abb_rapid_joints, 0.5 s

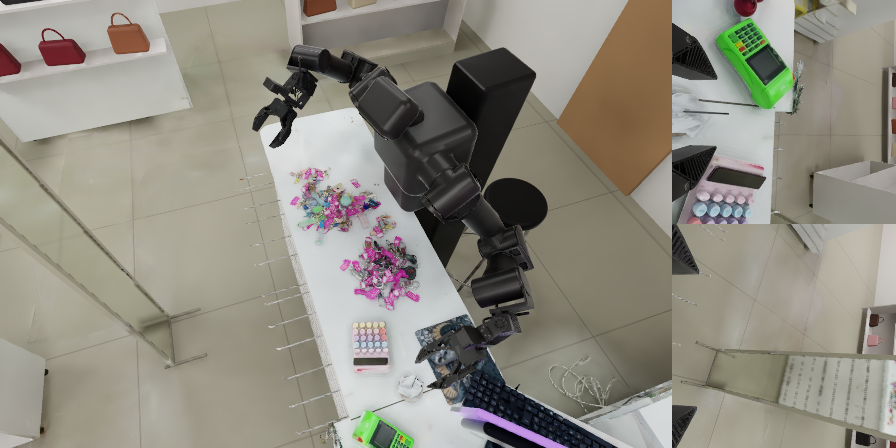R joints 28 -47 -64 -146 -101 75 -18, 370 -342 238, 77 21 -61, 24 -97 -2, 103. L joints 32 12 72 -141 1 60 -72, 223 548 140, 75 -2 -66, -4 -100 -2, 60. Camera 543 694 1226, -23 -51 -83, -91 41 0
T_ROB_R: MoveAbsJ [28.2,-47.3,-63.7,-145.6,-100.7,74.7,-18.4], vmax, fine, tool0;
T_ROB_R: g_MoveTo 103.0;
T_ROB_L: MoveAbsJ [31.7,11.7,72.0,-140.5,0.8,59.9,-72.2], vmax, fine, tool0;
T_ROB_L: g_MoveTo 60.1;

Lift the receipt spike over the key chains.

T_ROB_L: MoveAbsJ [32.0,13.1,68.3,-139.2,2.8,59.1,-66.7], vmax, fine, tool0;
T_ROB_L: g_MoveTo 59.8;
